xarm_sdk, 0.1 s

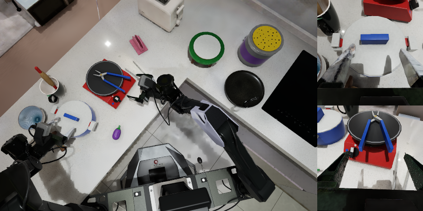R 498 83 131, 48 81 -32, 86 -51 0, 100. L 378 415 122, 70 -43 -57, -52 -86 0, 87. Camera 206 25 933, 23 -4 -97, -17 -98 0
right.set_servo_cartesian([498.4, 82.8, 131.3, -179.1, -71.1, 58.4])
right.set_gripper_position(842)
left.set_servo_cartesian([378.0, 415.1, 121.7, 179.7, -55.2, -30.9])
left.set_gripper_position(733)

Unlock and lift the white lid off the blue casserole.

right.set_servo_cartesian([499.2, 82.9, 129.5, -178.6, -71.3, 57.9])
right.set_gripper_position(846)
left.set_servo_cartesian([377.3, 415.5, 122.3, 180.0, -55.3, -31.2])
left.set_gripper_position(741)
